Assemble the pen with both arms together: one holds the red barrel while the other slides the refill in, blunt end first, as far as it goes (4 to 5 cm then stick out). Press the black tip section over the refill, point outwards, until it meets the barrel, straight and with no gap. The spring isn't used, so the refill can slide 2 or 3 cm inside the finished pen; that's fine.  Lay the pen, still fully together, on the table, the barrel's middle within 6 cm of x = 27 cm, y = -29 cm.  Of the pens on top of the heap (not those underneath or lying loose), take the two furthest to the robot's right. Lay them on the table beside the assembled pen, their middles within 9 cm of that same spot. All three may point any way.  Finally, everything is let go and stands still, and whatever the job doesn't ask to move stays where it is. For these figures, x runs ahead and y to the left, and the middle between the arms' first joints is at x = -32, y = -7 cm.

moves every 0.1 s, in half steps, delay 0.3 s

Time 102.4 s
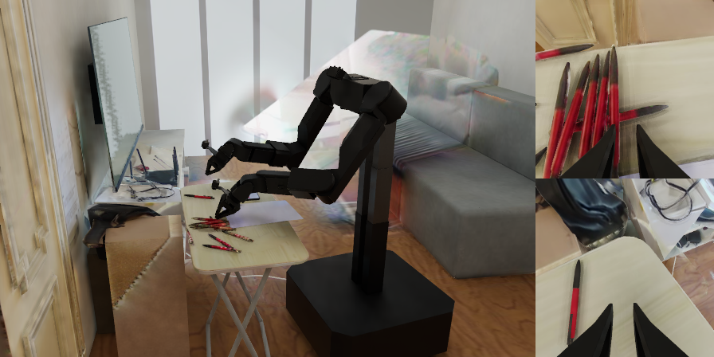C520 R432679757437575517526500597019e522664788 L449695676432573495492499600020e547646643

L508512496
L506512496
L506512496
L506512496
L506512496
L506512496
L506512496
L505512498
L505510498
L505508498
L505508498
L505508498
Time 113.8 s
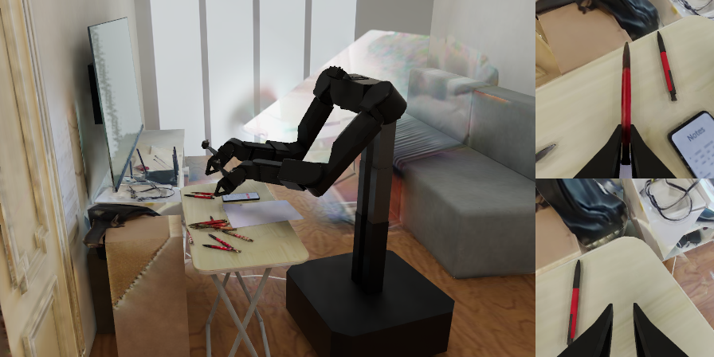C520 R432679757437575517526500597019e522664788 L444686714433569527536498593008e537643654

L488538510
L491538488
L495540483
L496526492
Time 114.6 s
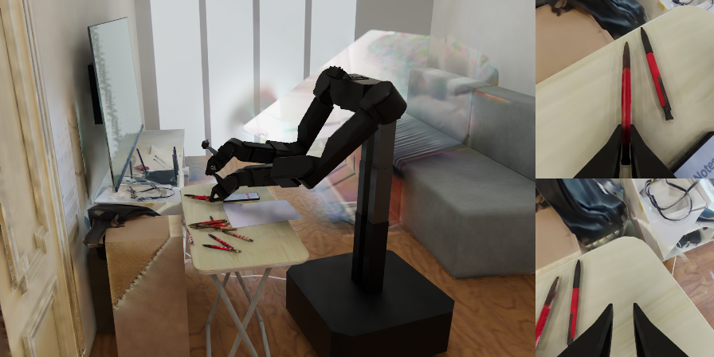C520 R432679757437575517526500597019e522664788 L438696721434568531542499591008e532640665

hold
hold
hold
hold
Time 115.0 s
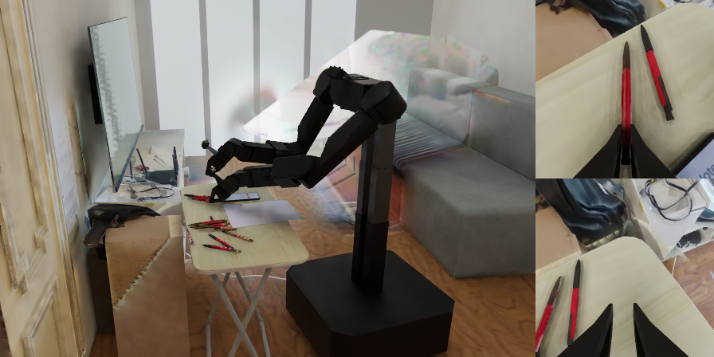C520 R432679757437575517526500597019e522664788 L438697721434568531542499591008e531640665

L500502500
L500502500499500502514
L500502500500500500512
L502502501500500500510
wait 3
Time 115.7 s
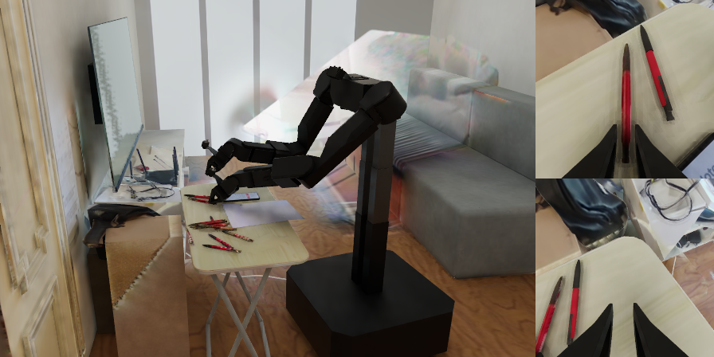C520 R432679757437575517526500597019e522664788 L438698722433568531542499591017e531640665

L503484499
L504466499
L503442491
L501430473501498503500
L486444427499486502500
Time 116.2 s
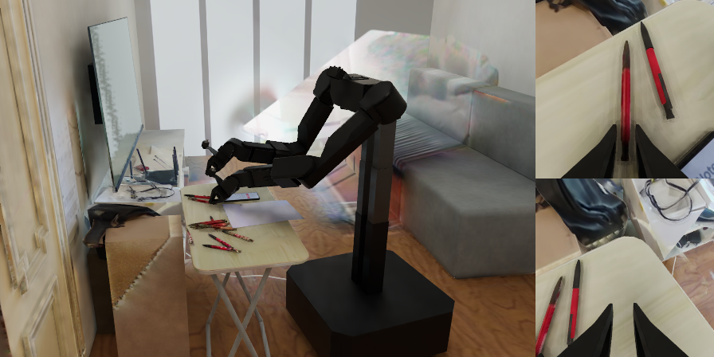C520 R432679757437575517526500597019e522664788 L439697722434569531542499591018e532640665

L475460404502478501500
L466470383500474500500
L462470369498472499500
L462472365499470497500
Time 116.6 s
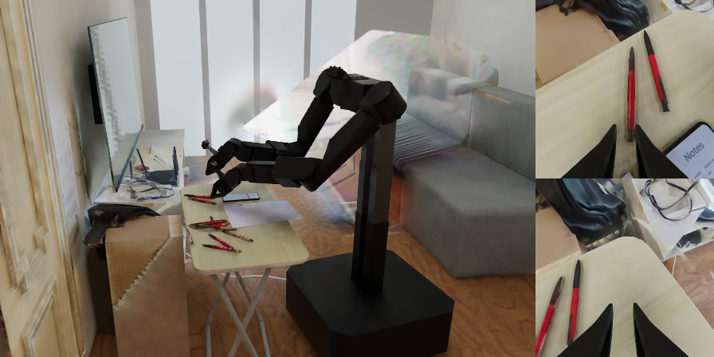C520 R432679757437575517526500597019e522664788 L441691716435570528538499592018e534640659

L461476362499470497500
L466482366499470497500
L469484369497470497500
L472486383497474497500
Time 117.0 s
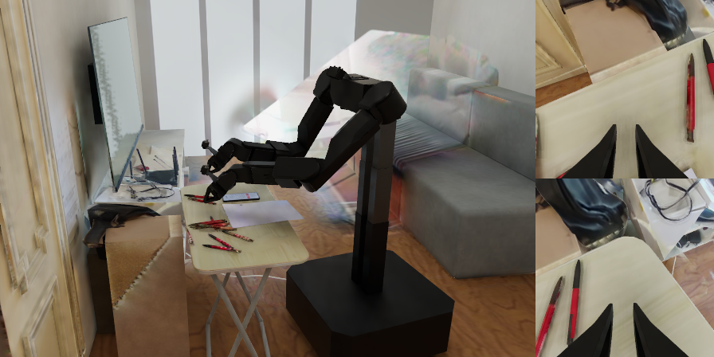C520 R432679757437575517526500597019e522664788 L435687696432572516522498598018e534638652

L473484392499476497500
L472500420499480497500
L471516439498482499500
L478526477501488498500
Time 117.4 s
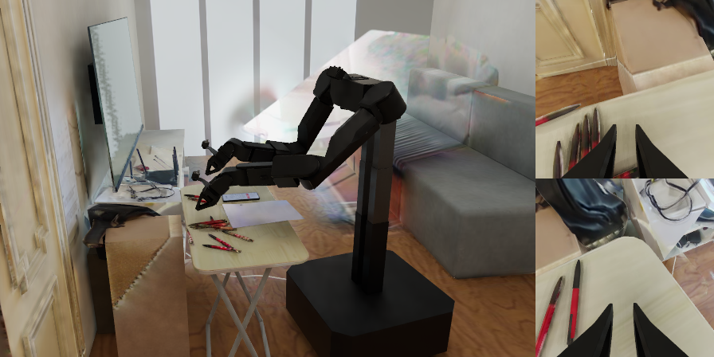C520 R432679757437575517526500597019e522664788 L430687677433574505506499600018e533634649

L483522517
L484510520
L488502504
L490494488
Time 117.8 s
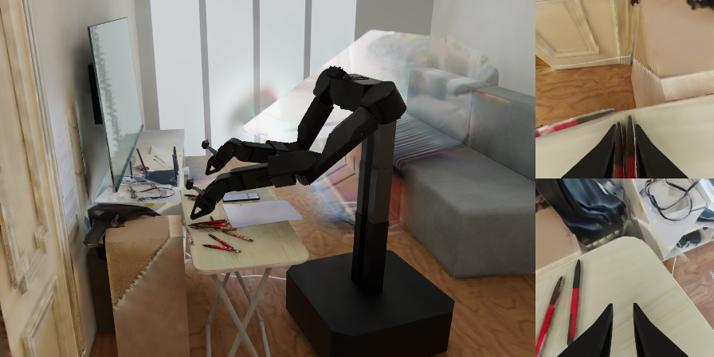C520 R432679757437575517526500597019e522664788 L427692668434575497497501600018e530631651

L492490487
L490484492
L489482496
L491482497
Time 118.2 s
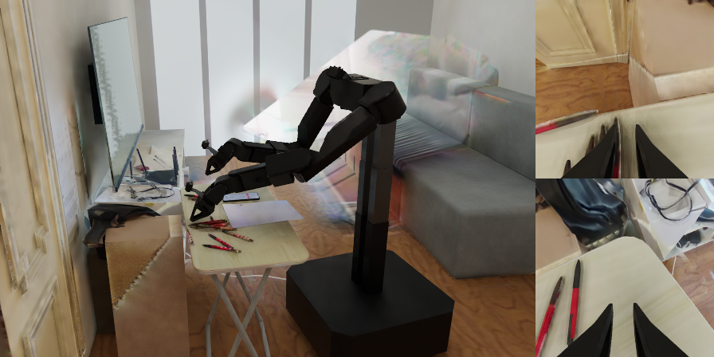C520 R432679757437575517526500597019e522664788 L426695671434575497496500600018e528631656

L491482497
L491482497
L491482497
L491482497
L491482497
L491486495
L493490495
L499496497
hold
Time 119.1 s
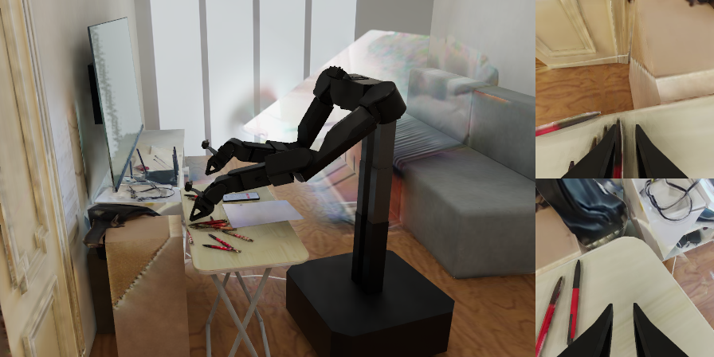C520 R432679757437575517526500597019e522664788 L425694670434575497496500600018e528630656

hold
L495508496501500504500
L492516493499500508500
L499520491
L502520494500498500500
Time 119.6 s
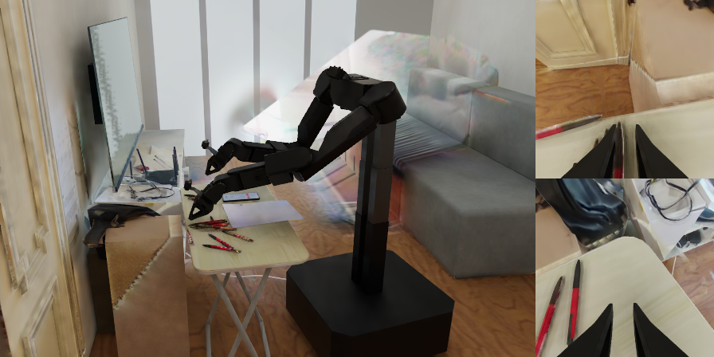C520 R432679757437575517526500597019e522664788 L424692670432574498496500600018e528630656

L499518497499500504500
L500518500
L503520499500498500500
L503518499
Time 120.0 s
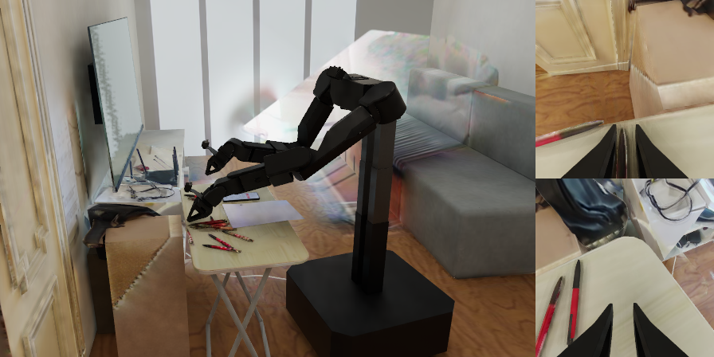C520 R432679757437575517526500597019e522664788 L423695669429570497496500600018e527630657

L503518499
L503514499500500500500
L500508500
L501504498
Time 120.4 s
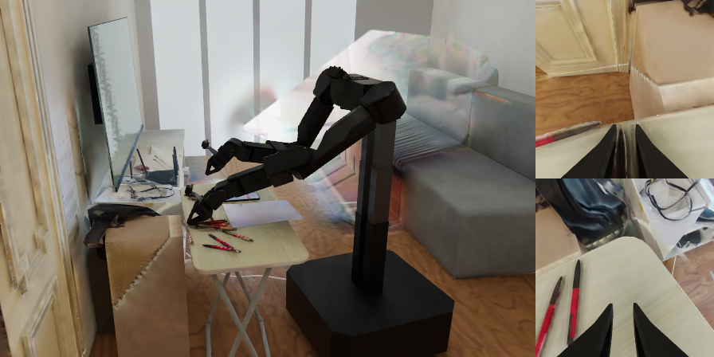C520 R432679757437575517526500597019e522664788 L423697669428569497496500600018e526629660

L501504496
hold
hold
L502502501
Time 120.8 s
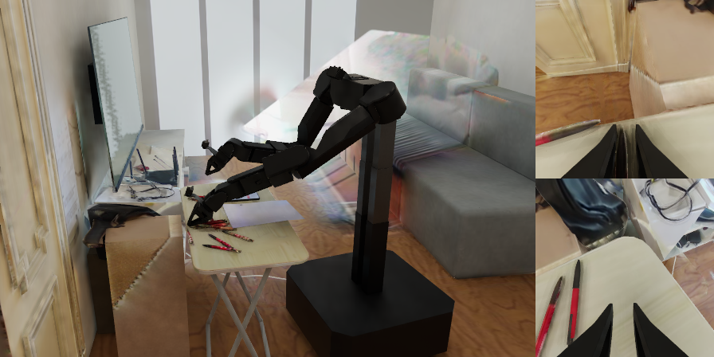C520 R432679757437575517526500597019e522664788 L423699669428569497496500600018e526629661

L501504503
L499504508
L500506513
L500504517
L502504518
L502504518
L502506518
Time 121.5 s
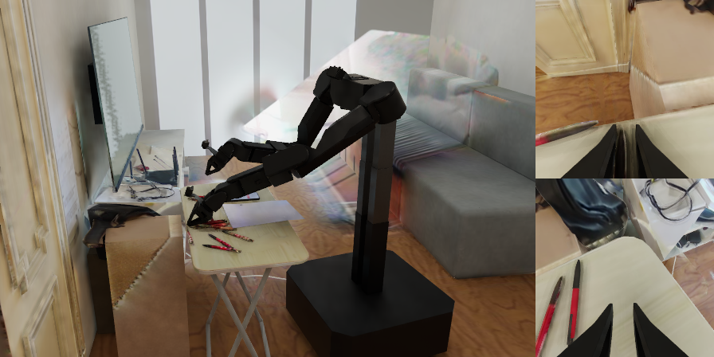C520 R432679757437575517526500597019e522664788 L423699670428569497496500600018e525629662

L501504522
L501504520
L507490511
L509476503
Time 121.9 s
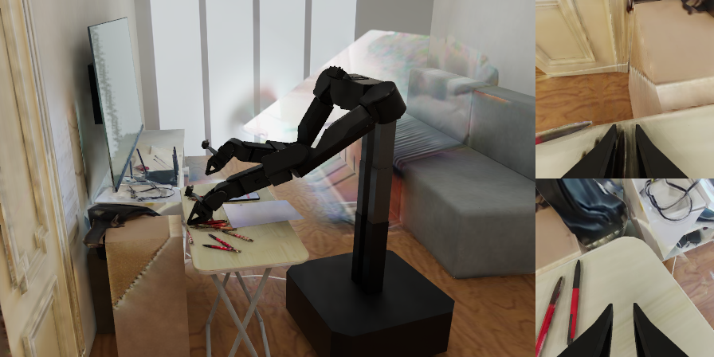C520 R432679757437575517526500597019e522664788 L423698672428569497496500600018e525629662

L515462501501508504500
L533472486499508502500
L552480474498512499500
L562482476499516497500
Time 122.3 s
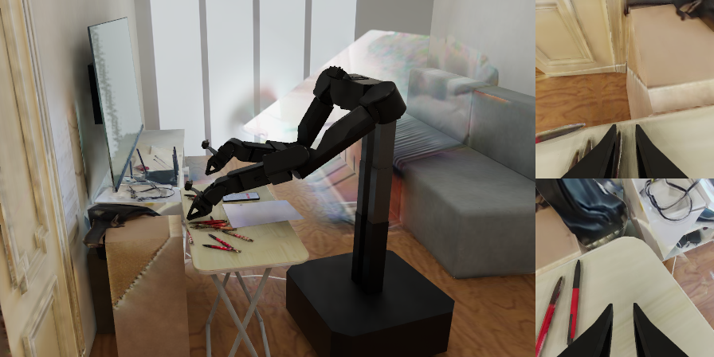C520 R432679757437575517526500597019e522664788 L422694674428569498496499600018e527630659

L540486489497512501500
L534488493497510501500
L539490499499512497500
L537494497500510500500
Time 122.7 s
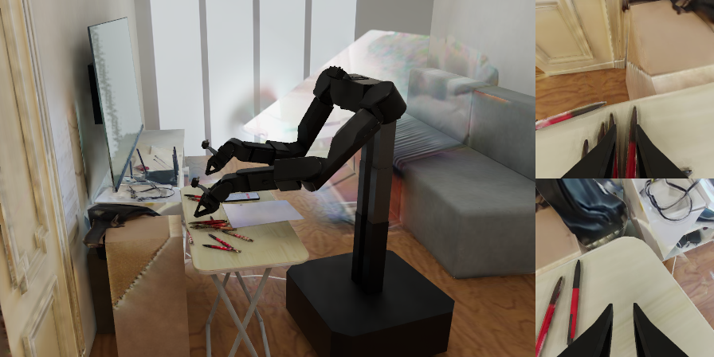C520 R432679757437575517526500597019e522664788 L431689668430571502501499600018e536635645

L532514488498506499500
L528526504499506497500
L521524514
L514522514
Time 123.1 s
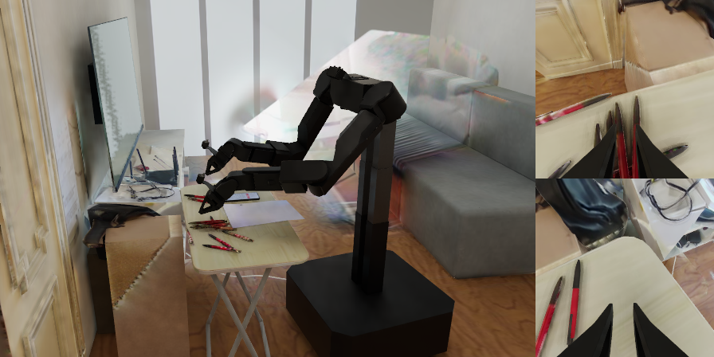C520 R432679757437575517526500597019e522664788 L436685667429571505506499600018e541636639

L509522510
L509526512
L510530514
L509528512
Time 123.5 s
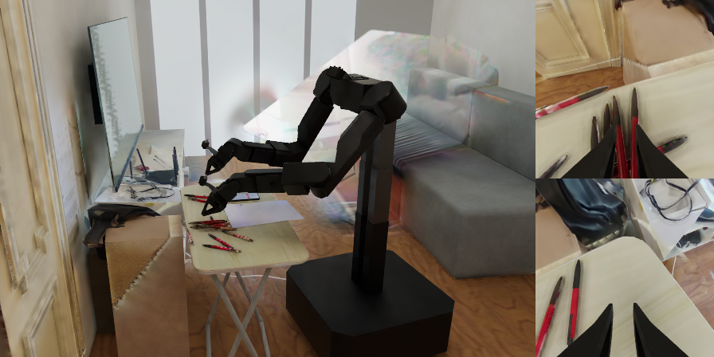C520 R432679757437575517526500597019e522664788 L437687668430571507508499600018e542637638

L510530514
L509530512
L509528510
L510524508
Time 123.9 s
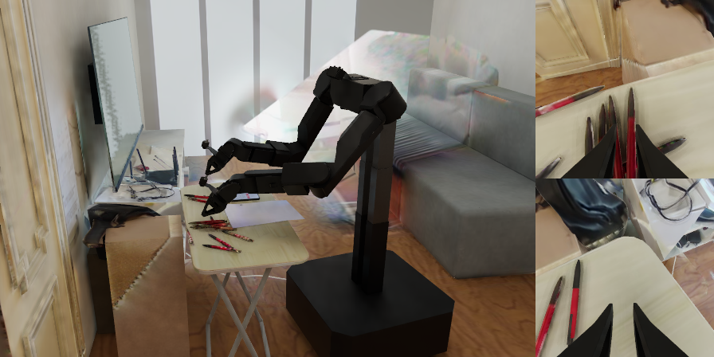C520 R432679757437575517526500597019e522664788 L437689669429571507508499600018e542638639

L511520506
L509520503
L509520505
L509520505
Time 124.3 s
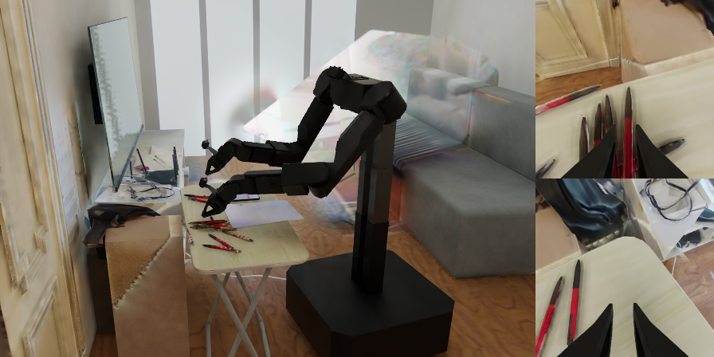C520 R432679757437575517526500597019e522664788 L437690670430571507508498600018e541638640

L511518506
L511518506
L511518506
L509518505
L509516505
L509516505
L509516505
L509516505
L509516505
L509514505
L505510504
L501504503
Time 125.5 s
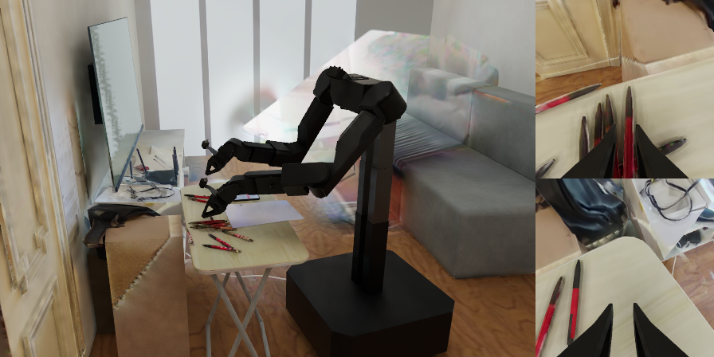C520 R432679757437575517526500597019e522664788 L438691670430571507508499600018e542638640

hold
hold
hold
hold
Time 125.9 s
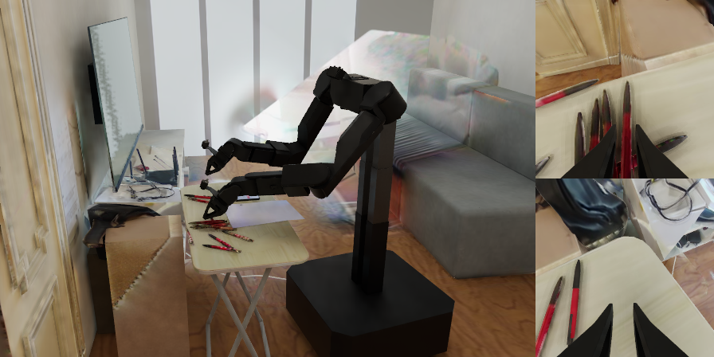C520 R432679757437575517526500597019e522664788 L438692671430571507509499600018e542639640

L504506501
L505510504
L507516505
L505518504
L504516501
L503516499
L502516501
L503514499
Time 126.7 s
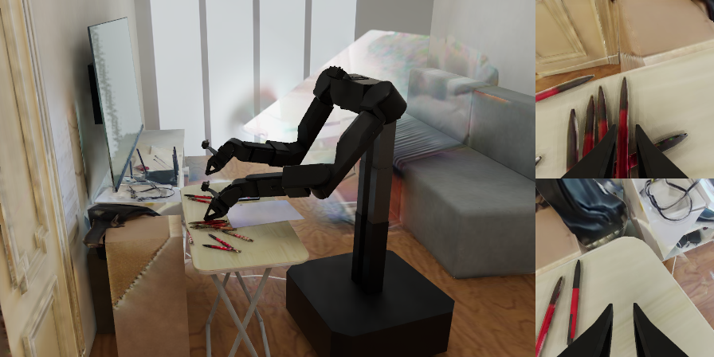C520 R432679757437575517526500597019e522664788 L439695671430571507509499600018e542640641

L503508499
L501504498
hold
hold
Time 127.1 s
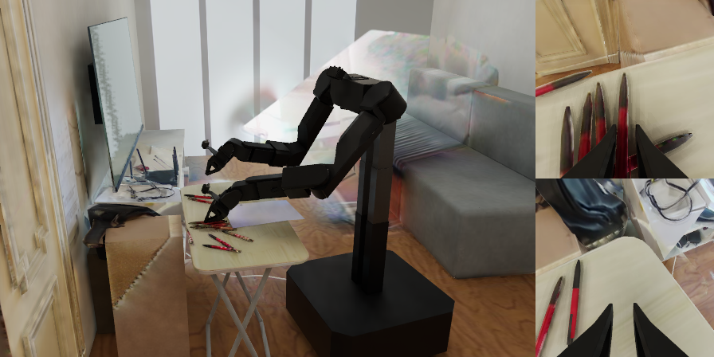C520 R432679757437575517526500597019e522664788 L439697671430572507509499600018e542640642

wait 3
L501500498498500499481
L501500498500500500481
L500498500500500500492
L500500500500500500492
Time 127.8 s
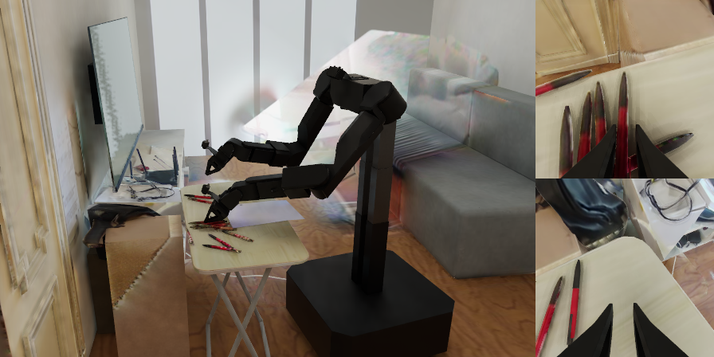C520 R432679757437575517526500597019e522664788 L439697671430572507509499600013e542641642

L500500500500500500492
L499484502
L501470504
L499448515
L493428525
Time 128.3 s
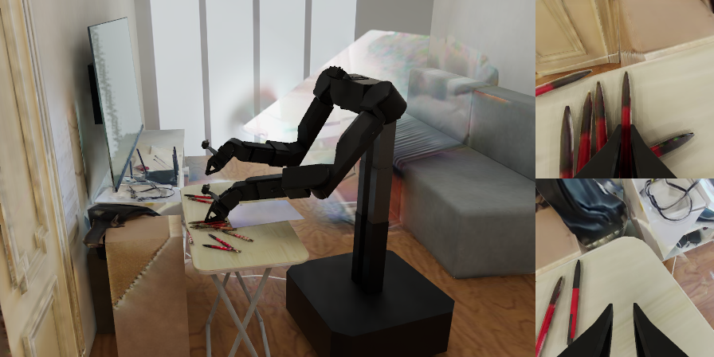C520 R432679757437575517526500597019e522664788 L439697671431572506509500600008e542640642

L487436546501514509492
L479448563502522511492
L474464582501526509492
L472472607503530510492
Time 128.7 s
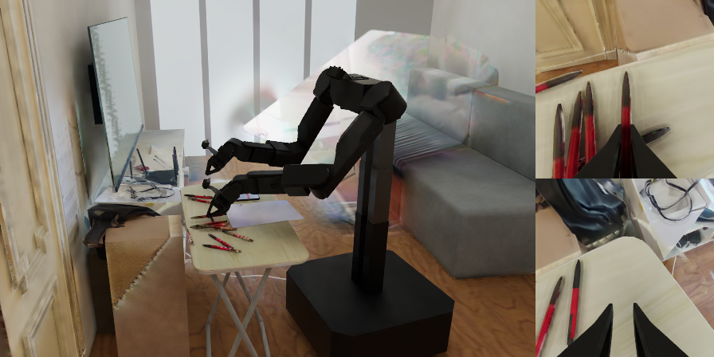C520 R432679757437575517526500597019e522664788 L441692677433574508510499599008e542640642

L472480613503532510492
L476488596502530507492
L475496568500526506492
L474498561500528506492e467478543
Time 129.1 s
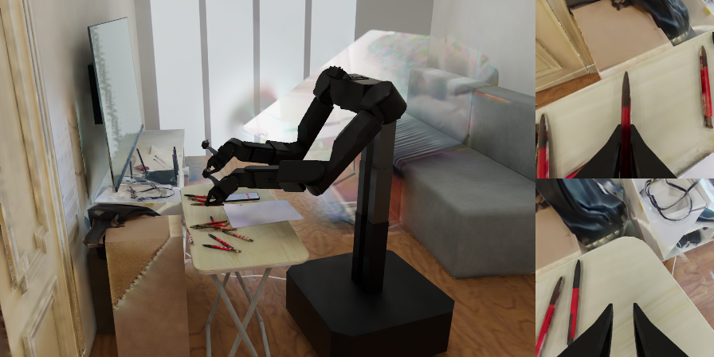C520 R432679757437575517526500597019e522664788 L437688695432569523530498595008e537638647

L477508551499516504492
L478514543
L486522521
L489530500
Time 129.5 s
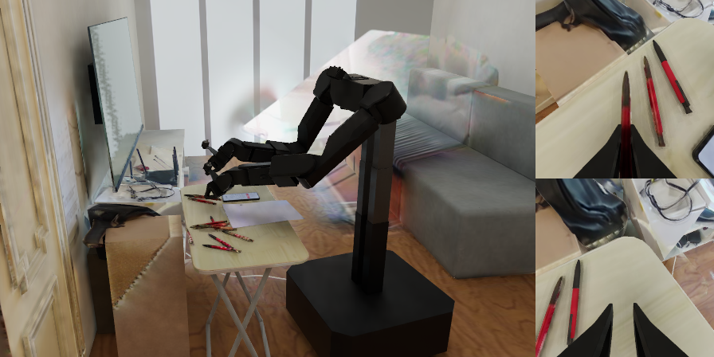C520 R432679757437575517526500597019e522664788 L435689713436566539551499586008e531635656

L493534485
L495532483
L496520494
L496512499
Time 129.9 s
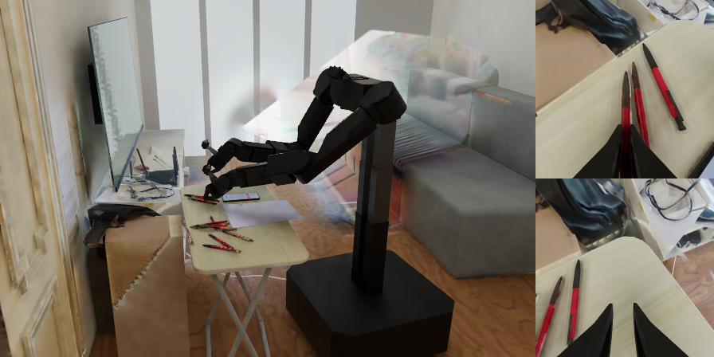C520 R432679757437575517526500597019e522664788 L433694718435565540551498586008e528635665

L496504499
L497498497
L498498495
L496498494
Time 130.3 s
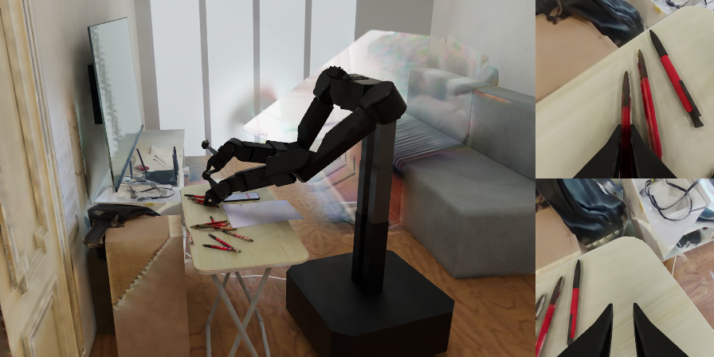C520 R432679757437575517526500597019e522664788 L433699717435565539550498587008e527635667

L496496494
L498498495
L498498495
L496496494
L496496494
L498498495
L498498495
L496496494
L496496494
L496496494
L498498495
L498498495
L498498495
L498498495
L498498495
L498498495
L498498495
L498498495
L498498495
L498498495
L498498495
L498498495500498500514
L498498495500500500512
L499498497500500500510
L497496497
L497496497
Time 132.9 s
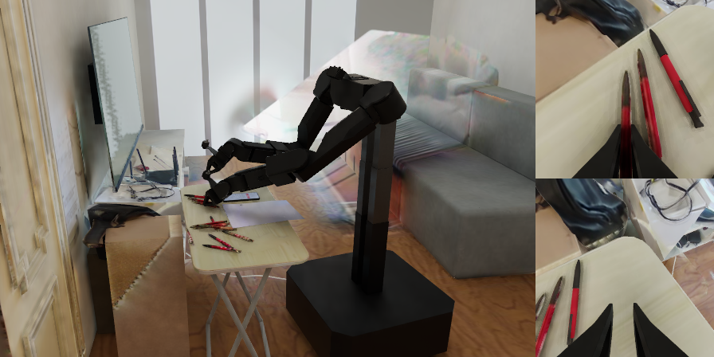C520 R432679757437575517526500597019e522664788 L433699717435566539550499586013e527634668

L497496497
L499484497
L502470494
L507448498
L508434495504500506500
L515430495506502506500
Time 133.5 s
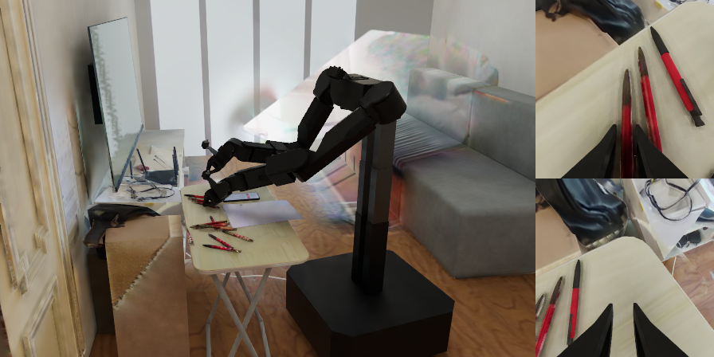C520 R432679757437575517526500597019e522664788 L433698717436567537550499587018e527634667

L525434501507504505500
L532446499508502503500
L532454495508502503500
L527462497508502503500
